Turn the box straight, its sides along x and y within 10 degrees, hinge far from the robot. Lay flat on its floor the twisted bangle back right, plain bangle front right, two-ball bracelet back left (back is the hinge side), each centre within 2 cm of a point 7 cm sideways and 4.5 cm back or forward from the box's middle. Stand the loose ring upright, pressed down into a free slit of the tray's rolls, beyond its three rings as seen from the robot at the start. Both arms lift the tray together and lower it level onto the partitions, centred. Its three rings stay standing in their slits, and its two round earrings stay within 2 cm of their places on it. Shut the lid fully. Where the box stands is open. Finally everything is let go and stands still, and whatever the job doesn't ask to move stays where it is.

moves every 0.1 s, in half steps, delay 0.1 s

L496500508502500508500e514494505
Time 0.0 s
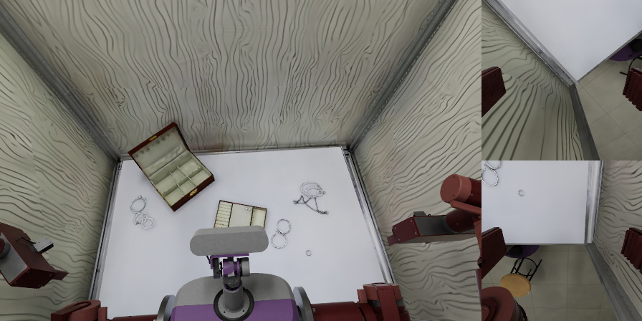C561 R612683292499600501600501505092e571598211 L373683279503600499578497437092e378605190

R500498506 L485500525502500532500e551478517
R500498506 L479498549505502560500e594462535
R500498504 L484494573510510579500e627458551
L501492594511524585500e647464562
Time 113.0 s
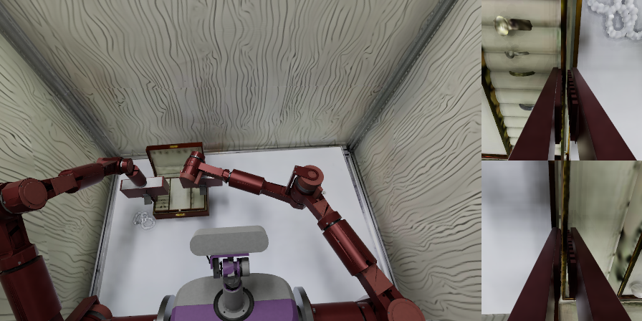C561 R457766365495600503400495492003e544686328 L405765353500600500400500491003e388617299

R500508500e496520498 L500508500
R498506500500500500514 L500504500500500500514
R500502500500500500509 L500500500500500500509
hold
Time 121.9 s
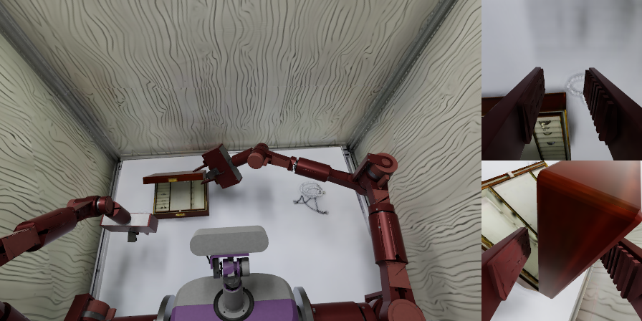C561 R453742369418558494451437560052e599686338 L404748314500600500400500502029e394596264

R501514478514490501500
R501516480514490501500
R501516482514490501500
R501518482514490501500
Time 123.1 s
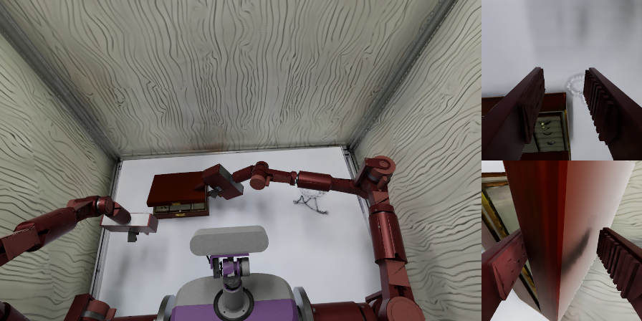C561 R454754357418558494443422524052e602691337 L404748314500600500400500502029e394596264

R501522488514492501500
R503520490512492501500
R502518492510492501500
R504514494510492501500
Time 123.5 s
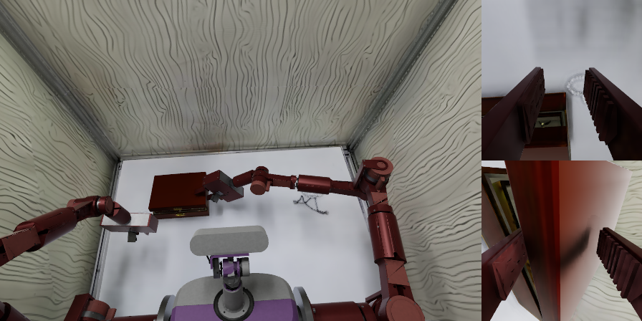C561 R454759355419558494442420512052e602693337 L404748314500600500400500502029e394596264

R508510494508494500500
R510508497506496500500
R512506499508496500500
R514500501506496500500
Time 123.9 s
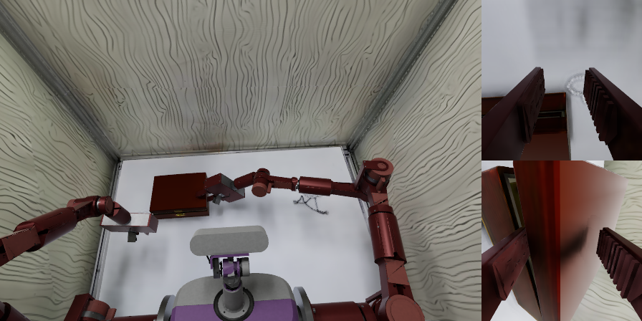C561 R456760354418557494442418505052e604695337 L404748314500600500400500502029e394596264

R516494501
R516486501500500500514
R516480503500500500514
R518478503
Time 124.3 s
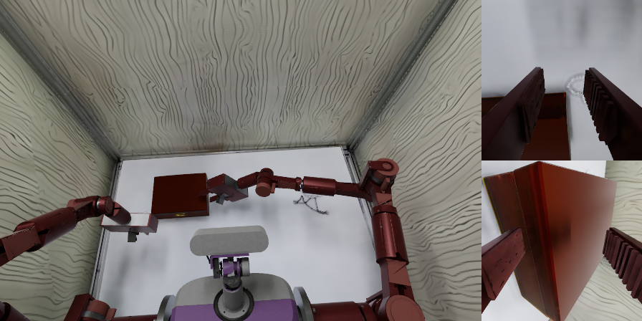C561 R459759354419558494442419502064e607694336 L404748314500600500400500502029e394596264

R516480503
R516478503500500500526
R516476503500500500526
R514476503500502500506
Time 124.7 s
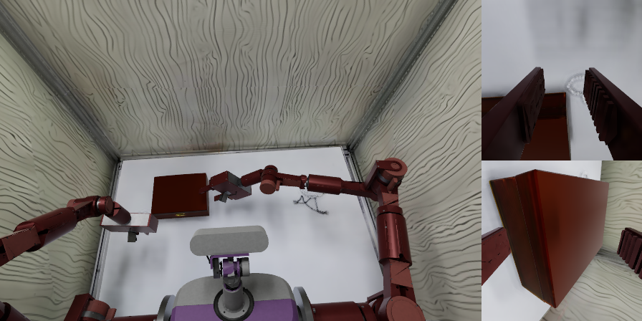C561 R462754354419558494442418502088e611691336 L404748314500600500400500502029e394596264

R514478503
R516478503
R510486503
R502496500
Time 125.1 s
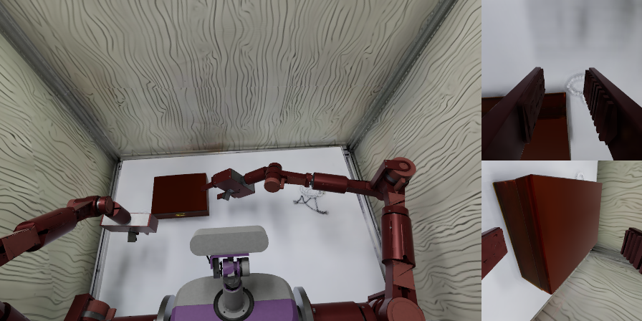C561 R465749355418558494442418503091e614688335 L404748314500600500400500502029e394596264

hold
hold
hold
hold
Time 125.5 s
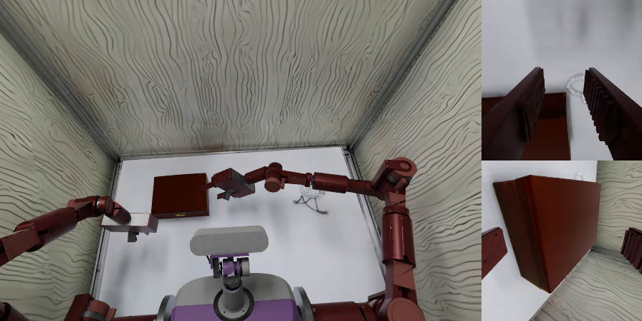C561 R465749354418558494442418503091e614688335 L404748314500600500400500502029e394596264

hold
hold
hold
hold
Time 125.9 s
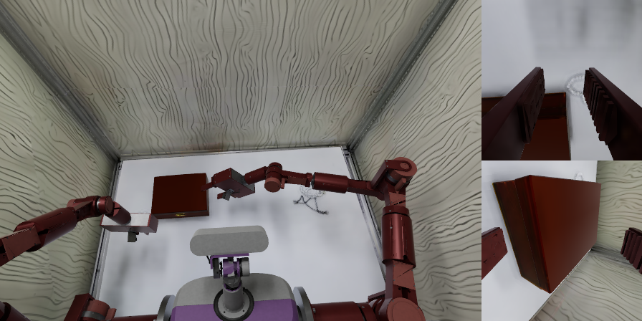C561 R465749354418558494442418503091e614688335 L404748314500600500400500502029e394596264

hold
hold
hold
hold
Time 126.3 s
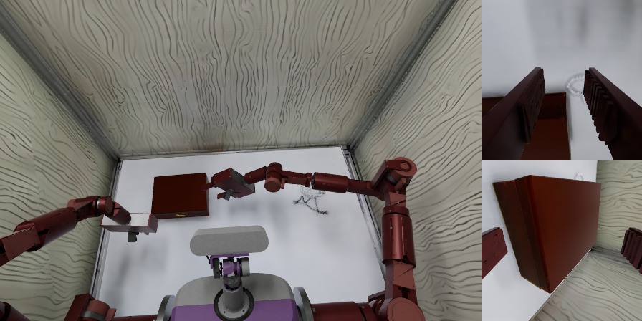C561 R465749354418558494442418503091e614688335 L404748314500600500400500502029e394596264

hold
hold
hold
hold
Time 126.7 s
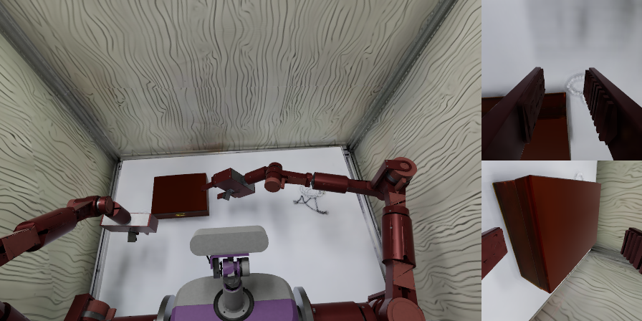C561 R465749354418558494442418503091e614688335 L404748314500600500400500502029e394596264

done
